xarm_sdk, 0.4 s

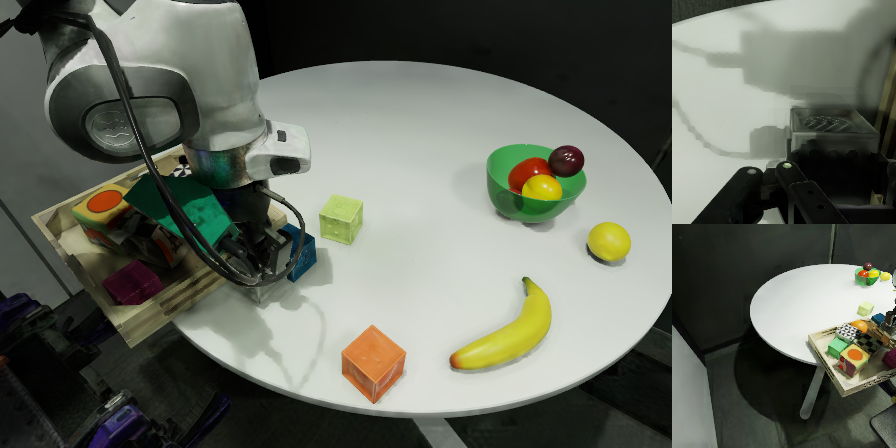R 431 -80 55, -1 0 -100, 2 100 0, 49. Camera 202 -407 492, 57 45 -69, 60 -80 -3
arm.set_servo_cartesian([431.0, -80.2, 55.2, 179.8, -0.3, 179.1])
arm.set_gripper_position(473)

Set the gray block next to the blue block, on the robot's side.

arm.set_servo_cartesian([437.4, -82.3, 43.1, 179.8, 0.3, 178.8])
arm.set_gripper_position(89)
